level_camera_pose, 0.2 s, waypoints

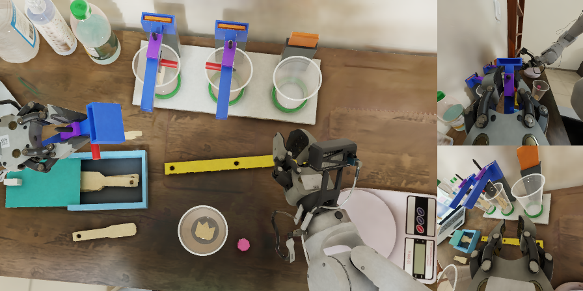R 110 891 161, -32 28 90, 89 43 19, 25. L -187 737 144, 97 -17 18, 18 -1 -98, 19. Camera 1007, 0 99 16, 100 0 0
R528723290468528590589543519025 L453684286597483518518499402019

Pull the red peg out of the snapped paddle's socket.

R526720285457530585581554522024 L453684286597482518519500402000
